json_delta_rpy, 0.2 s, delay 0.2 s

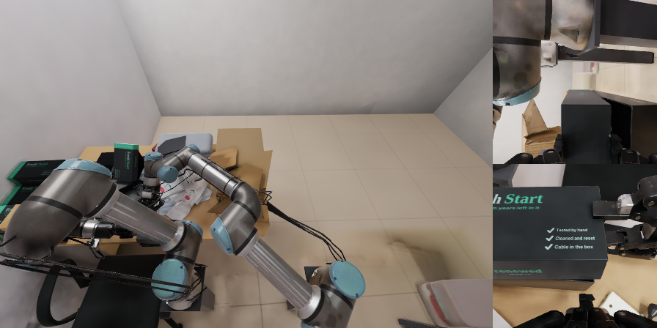R 308 524 66, -55 18 -81, -3 97 24, 0. L 215 535 86, 3 -97 -26, -2 26 -97, 49. Camera -120 53 987, 64 -1 -77, -1 -100 1

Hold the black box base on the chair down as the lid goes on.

{"left": {"position": {"x": 0.2, "y": -0.1, "z": -0.7}, "grip": 0.10}}
